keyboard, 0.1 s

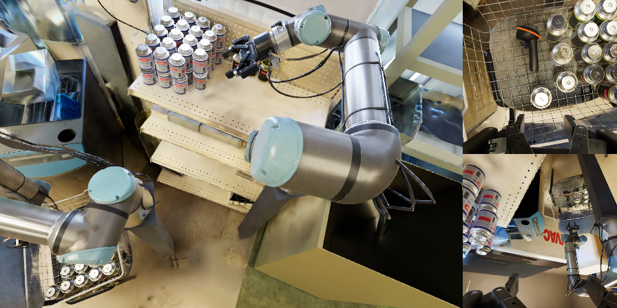R 38 543 628, -84 53 -12, 14 0 -99, 88. L -799 1270 213, 0 100 0, 22 0 -98, 57. Camera 876, 10 87 48, 99 -11 0

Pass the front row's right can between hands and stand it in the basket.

L> r11
